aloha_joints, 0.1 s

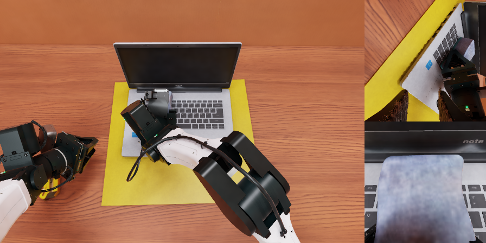R joints 46 135 88 -1 33 32, 464 78 29, 79 0 -62, -1 -100 -1, 53. L joints 15 79 34 -9 35 -53, 325 240 101, 63 -42 -66, 55 -35 76, 30. Camera 52 1 753, 47 1 -88, 1 -100 -1
[0.267, 1.372, 0.595, -0.156, 0.609, -0.926, 0.31, 0.795, 2.358, 1.527, -0.009, 0.581, 0.563, 0.56]

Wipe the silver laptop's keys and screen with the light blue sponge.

[0.267, 1.372, 0.595, -0.156, 0.609, -0.926, 0.31, 0.702, 2.256, 1.331, 0.080, 0.500, 0.478, 0.45]
